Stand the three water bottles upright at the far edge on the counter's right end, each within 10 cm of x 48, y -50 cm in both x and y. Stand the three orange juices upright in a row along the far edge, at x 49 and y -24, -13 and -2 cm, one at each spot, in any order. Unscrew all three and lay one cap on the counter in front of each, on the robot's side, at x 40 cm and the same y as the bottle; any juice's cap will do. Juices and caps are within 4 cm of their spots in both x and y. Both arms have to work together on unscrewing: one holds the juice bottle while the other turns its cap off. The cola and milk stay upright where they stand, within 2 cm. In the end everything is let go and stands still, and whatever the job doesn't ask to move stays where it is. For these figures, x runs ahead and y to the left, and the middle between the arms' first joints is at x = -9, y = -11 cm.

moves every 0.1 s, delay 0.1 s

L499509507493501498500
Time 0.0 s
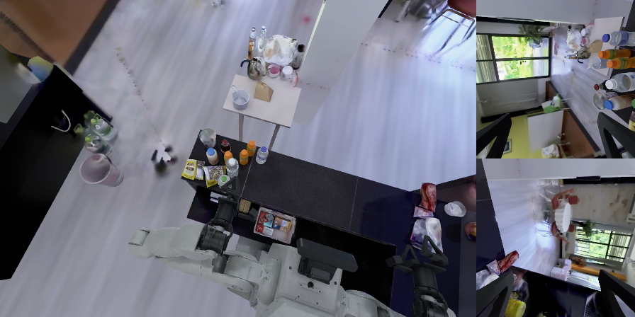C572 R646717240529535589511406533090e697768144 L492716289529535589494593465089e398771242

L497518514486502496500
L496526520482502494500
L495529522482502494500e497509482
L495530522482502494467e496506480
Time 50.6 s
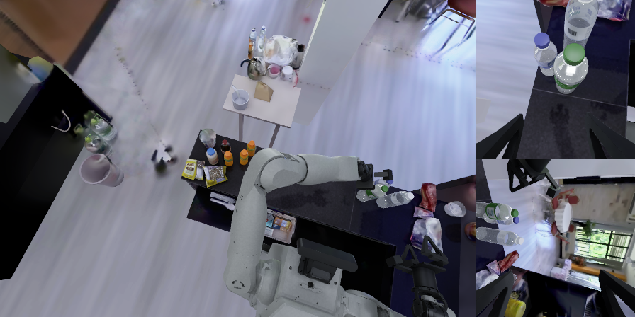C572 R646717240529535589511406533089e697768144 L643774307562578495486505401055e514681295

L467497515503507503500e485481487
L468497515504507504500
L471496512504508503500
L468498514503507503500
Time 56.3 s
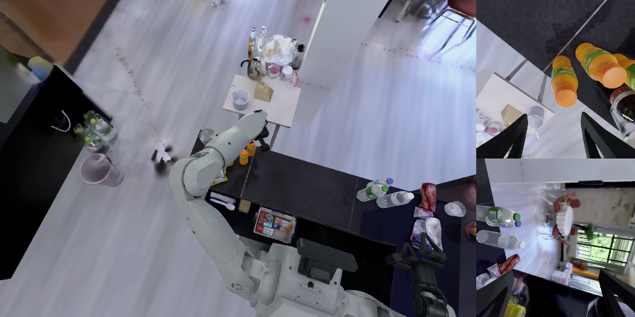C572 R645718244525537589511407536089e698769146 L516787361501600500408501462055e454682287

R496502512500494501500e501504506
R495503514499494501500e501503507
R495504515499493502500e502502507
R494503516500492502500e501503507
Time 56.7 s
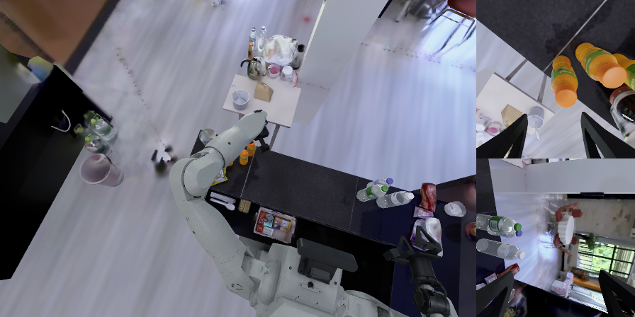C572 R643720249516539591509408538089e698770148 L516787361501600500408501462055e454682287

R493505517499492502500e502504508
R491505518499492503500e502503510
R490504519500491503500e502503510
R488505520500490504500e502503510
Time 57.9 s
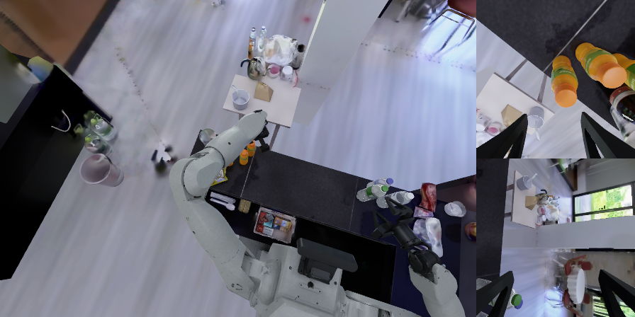C572 R626733275467539586514412545089e700776160 L516787361501600500408501462055e454682287

R481509520501491510500e501502511
R481508520501492511500e501502510
R482511519500492512500e501502510
R483510519500493513500e501501509
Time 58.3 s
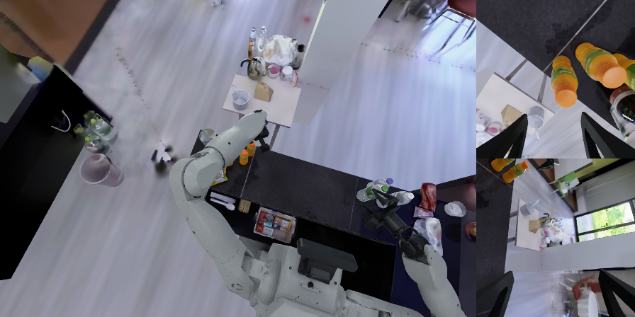C572 R618739284451532581522415548089e700777164 L516787361501600500408501462055e454682287

R484511519500494514500e501501509
R485513518499495514500e501501509
R487513518498496514500e501501509
R489514517498497514500e501500509
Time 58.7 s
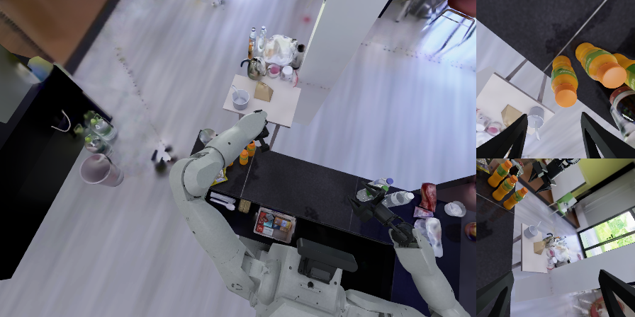C572 R611746291439523576536422552089e700778167 L516787361501600500408501462055e454682287

R490514517498498514500e501499508
R492516517498500514500e501499507
R494517517497501514500e501499507
R497518517497502514500e501499507
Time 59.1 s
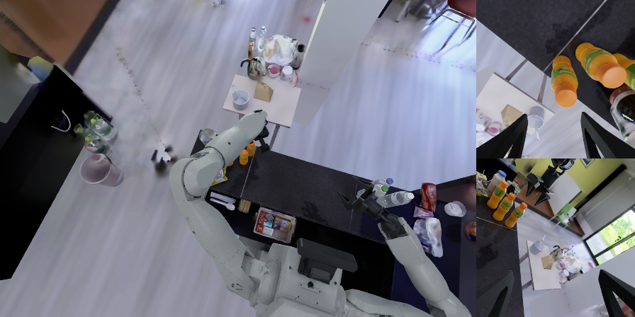C572 R607754298434513574550434556089e700778170 L516787361501600500408501462055e454682287

R499520517496503514500e501499506
R501522516495504514500e501498505
R503522515495505513500e501498505
R505524514495505512500e501497504
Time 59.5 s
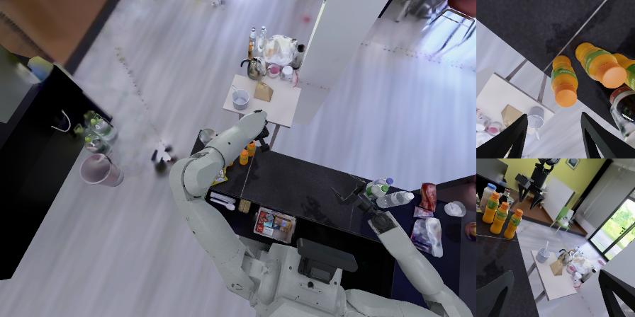C572 R606765304437505577565451557089e701778172 L516787361501600500408501462055e454682287

R507527513495506511500e501497503
R509528512495507511500e501497503
R511528511494508510500e501497502
R512529510494508509500e501497502
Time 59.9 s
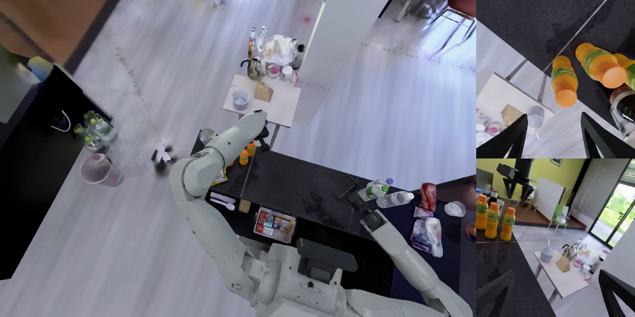C572 R609778308443503582577468554089e701778173 L516787361501600500408501462055e454682287

R513530508494509509500e501497502
R514531506494509508500e501497501
R515530505494509507500e501497501
R516529504494509506500e501497501
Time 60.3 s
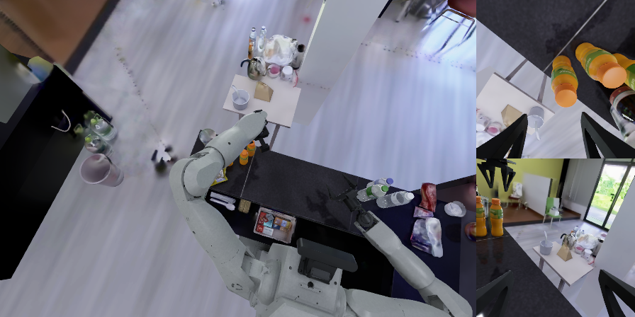C572 R613792310454505588587482547089e701777174 L516787361501600500408501462055e454682287

R516528503494508505500e501497501
R515527501495508505500e501497501
R516526500495508504500e501497501
R515524499495508503500e501497500
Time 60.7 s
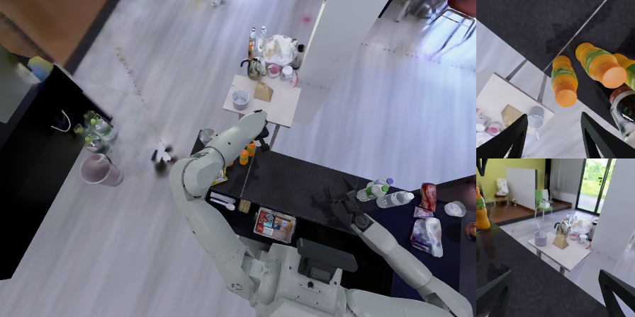C572 R618805310463511592592493538089e701776174 L516787361501600500408501462055e454682287

R514521499496507503500e501497500
R513518499497506503500e501498501
R512517499497506502500e501498500
R511514499497505501500e501498500
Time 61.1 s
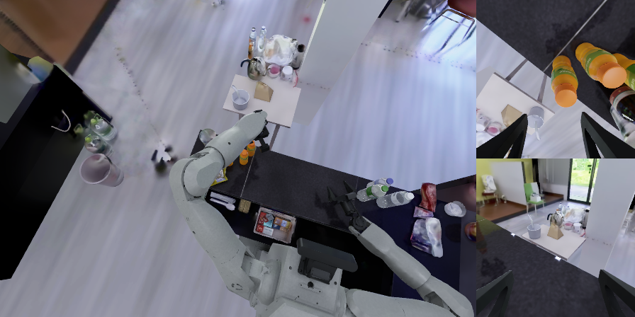C572 R623814309471515595596498529089e702776174 L516787361501600500408501462055e454682287

R508511498498504501500e501498500
R506506499499503501500e500499500
R504503500e500499500
R503501501e500499500
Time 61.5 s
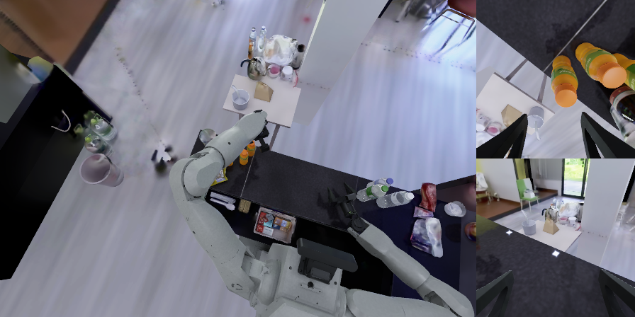C572 R625818309474517595597500526089e702775174 L516787361501600500408501462055e454682287

R503500501
R502500500
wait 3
L497500500501504500500
L494501499501508500500
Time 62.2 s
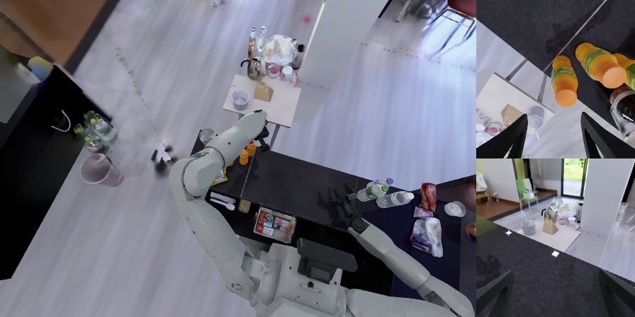C572 R625818309475517595597500526089e702775174 L516786361500600500407500463055e454682287

L492500499500508499500
L492501497499508499500
L492502498500508500500
L494501498500507500500
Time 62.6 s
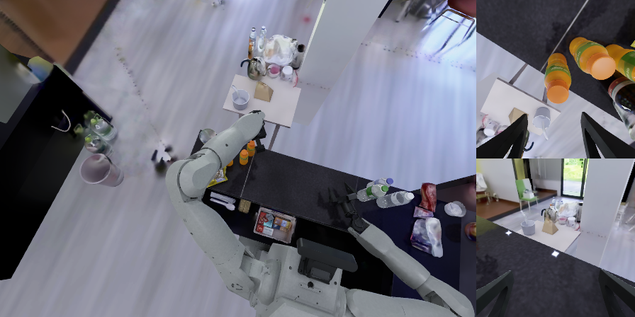C572 R626818309475517595597500526089e702775174 L513786361500600501403500475055e451683286

L498501498500504499500
Le494505500
hold
hold
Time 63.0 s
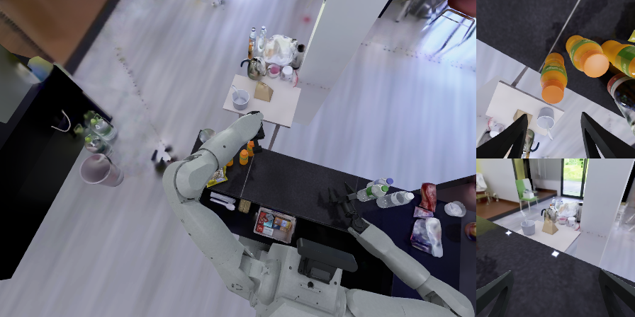C572 R626818309475517595597500526089e702775174 L512786361501600501402501478055e449684285

hold
hold
L501511498
L501520497
L502528496
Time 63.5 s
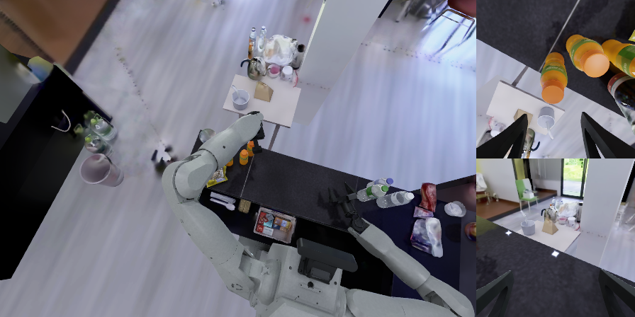C572 R626818309475517595597500526089e702775174 L512788361501600502402501479055e449685286

L501531496
L500521497
L499515498e497511506
L500514500
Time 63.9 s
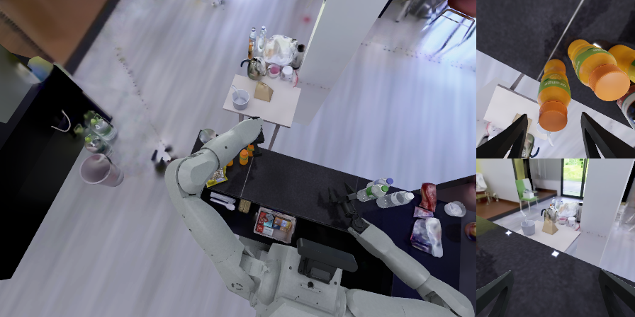C572 R626818309475517595597500526089e702775174 L512798359500600500402500479055e449689289

L500510500500499500460
L500506499499499500460
L500502500499500500460
L500501501500500500470
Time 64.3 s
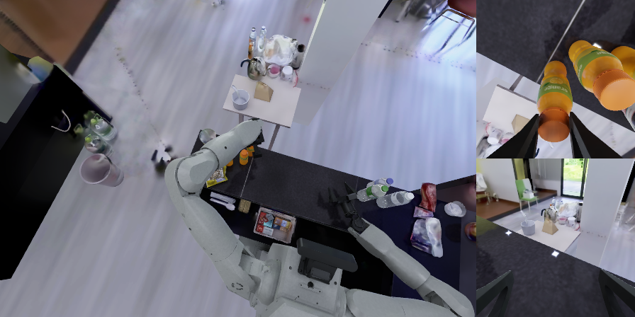C572 R626818309475517595597500526089e702775174 L513799359501600501402501479031e449690290

L500501501500500500470
L500501500500500500470
L500486500
L500472500
L500476500
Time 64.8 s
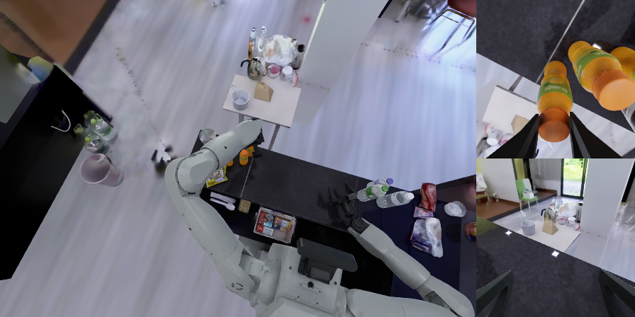C572 R626818309475517595597500526089e702775174 L511798358499600498402499478031e448690289

L504482505e496497495
L504492503
L501497501
hold
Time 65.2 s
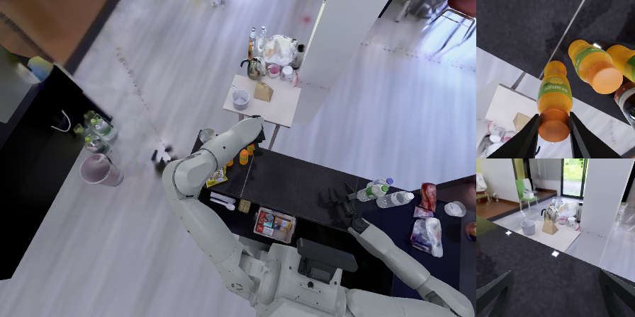C572 R626818309475517595597500526089e702775174 L513793359501600500402501479031e447688288

hold
L501498501
L502498501
L501498501
hold
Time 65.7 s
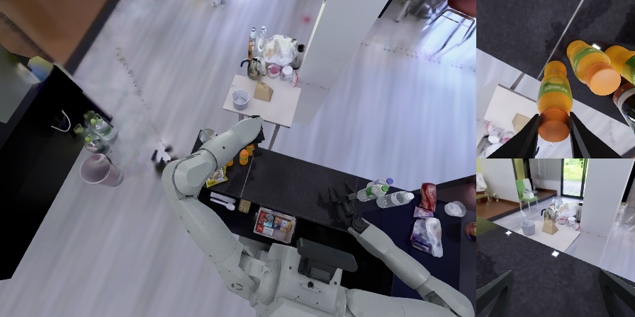C572 R626818309475517595597500526089e702775174 L513793359501600500402501479031e448688288

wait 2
L511500497
L523500493
L533500490
L537501487
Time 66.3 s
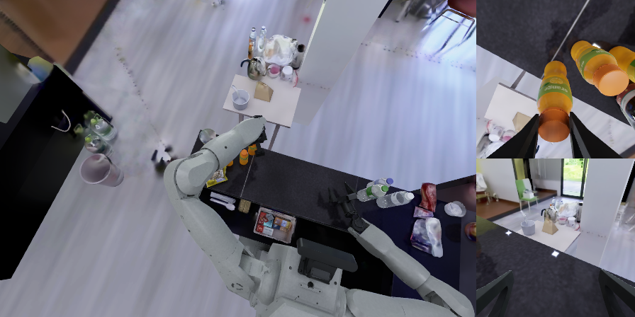C572 R626818309475517595597500526089e702775174 L519792358500600501402501478031e451687289

L536503487499504500490
L534504488499506501490e518501510
L534503488500507501490e518501510
L534504488500506500490
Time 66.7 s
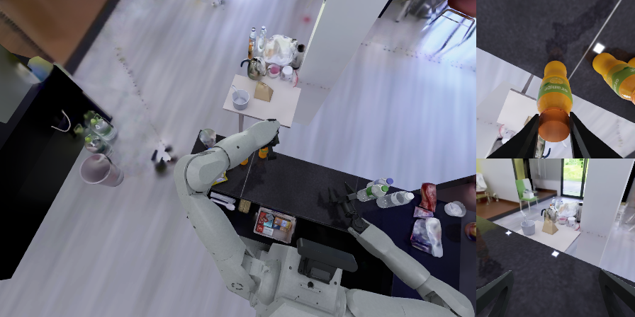C572 R626818309475517595597500526089e702775174 L534792353501600501401501485031e459686292

L533505488499506501490
L534503488499506501490
L536502488500507500490
L535503488500507500490
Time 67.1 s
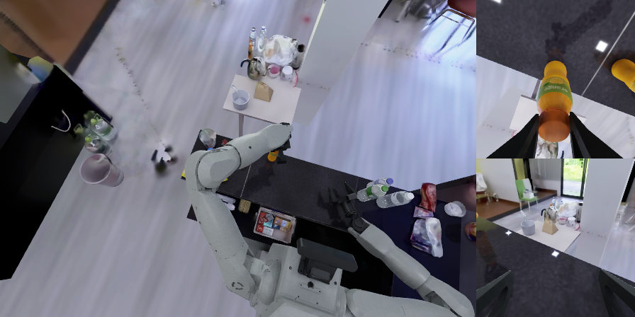C572 R626818309475517595597500526089e702775174 L546792349501600500400501493031e467685295

L534504488500506500490
L534504488500506501490
L535503488499506500490e534494504
L536503489499506500490e535493503
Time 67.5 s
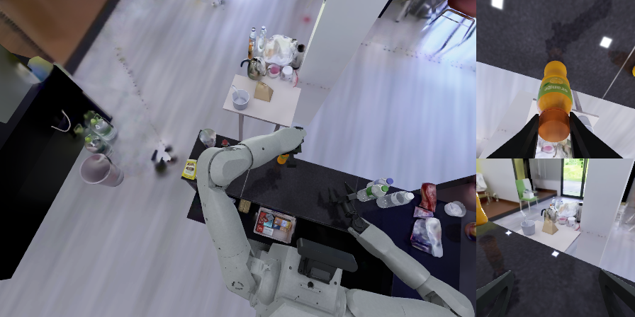C572 R626818309475517595597500526089e702775174 L559793344501600500400501501031e477684297

L536502489500507501490
L536502488500507501490
L535503487499507500490
L534503488499506500490
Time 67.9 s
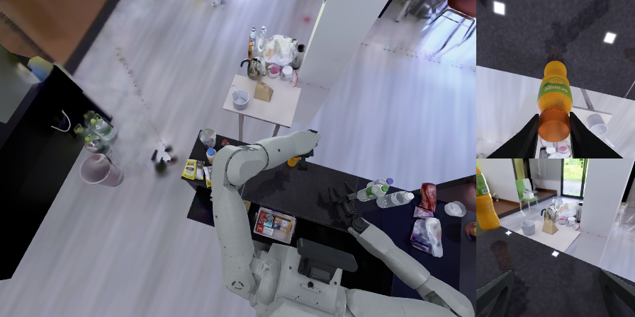C572 R626818309475517595597500526089e702775174 L573792340501600501401500510031e489682298

L534504489500506500490e536495498
L535504488500507501490e539494496
L536502487500507501490
L538499487500507500490
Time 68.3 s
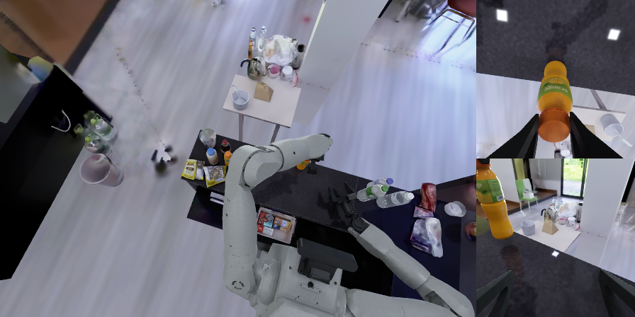C572 R626818309475517595597500526089e702775174 L587793336500600501402500519031e501682298

L535502488500506500490
L533504489500506501490e537498493
L535504488499507501490e539498491
L537504486500507501490
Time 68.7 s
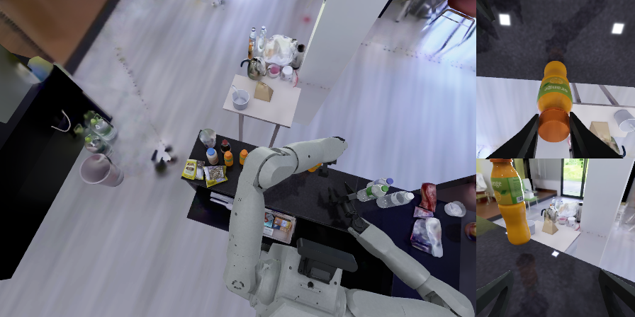C572 R626818309475517595597500526089e702775174 L600793332500600500404500527031e513682296

L537501487500507500490
L535502488499506500490
L531504490499506500490
L528505491500506500490
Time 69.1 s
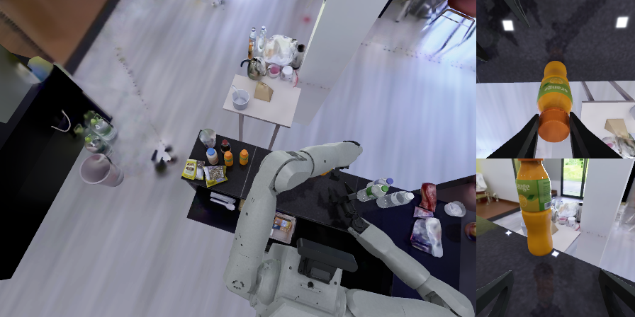C572 R626818309475517595597500526089e702775174 L614792328501600500406501535031e524684295

L518505492500504500490
L514508494
L512510496
L512509497
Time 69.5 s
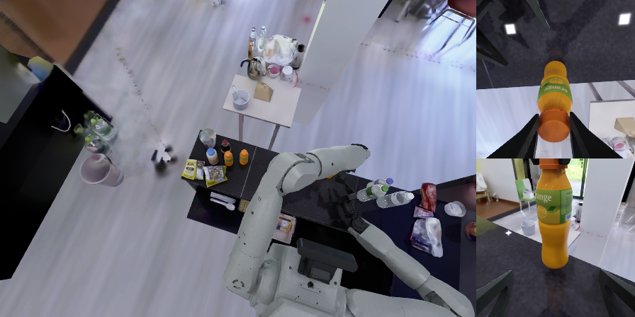C572 R626818309475517595597500526089e702775174 L620794326501600500408501538031e530686295

L508510496
L504511497
L502511499
L501510500
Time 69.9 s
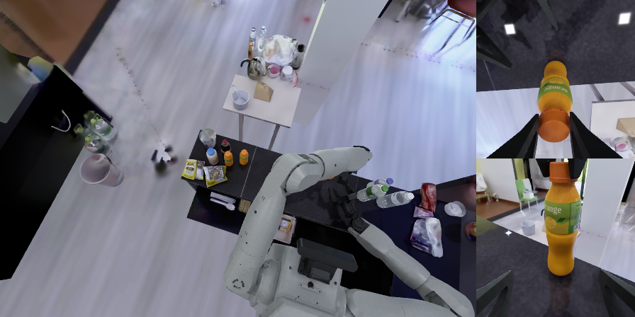C572 R626818309475517595597500526089e702775174 L623797324501600500408501538031e533688295

L501510500
L501510500
L501509499
L500506499
